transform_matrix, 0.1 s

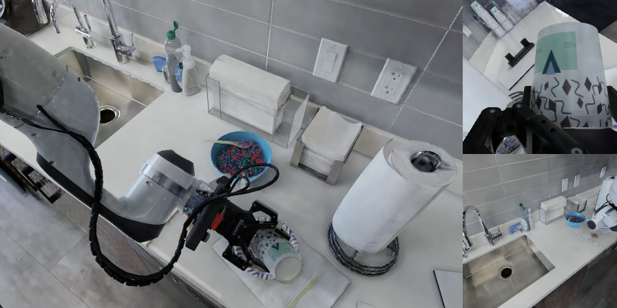R 531 -402 107, 7 -98 -17, -80 4 -60, 77. Camera 290 -451 724, 51 36 -78, 58 -81 0
matrix: -0.597 -0.799 0.075 0.531 -0.183 0.045 -0.982 -0.402 0.781 -0.600 -0.173 0.107; gripper: 0.077

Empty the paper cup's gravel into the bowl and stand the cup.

matrix: -0.623 -0.780 0.057 0.534 -0.213 0.099 -0.972 -0.402 0.752 -0.618 -0.228 0.109
